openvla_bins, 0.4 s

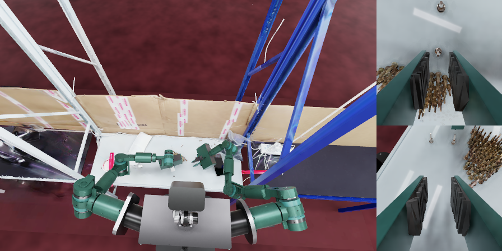R 43 269 1460, -63 51 58, -30 -85 43, 23. L -117 295 1486, -1 46 89, -95 26 -14, 19. Camera 1517, 1 -46 -89

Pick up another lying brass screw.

128 128 130 126 131 126 75 129 127 127 128 129 128 62
